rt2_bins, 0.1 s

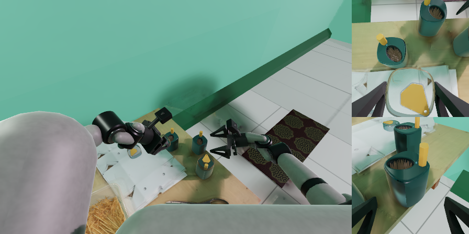R 495 -96 53, 13 93 -36, 99 -14 -1, 81. L 444 111 135, 37 -49 -79, -80 -60 0, 56. Base. Camera 65 60 653, 69 0 -72, 0 -100 0

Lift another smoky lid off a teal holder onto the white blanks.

0 125 119 132 128 128 129 24 121 146 127 127 128 127 119 128 128 128
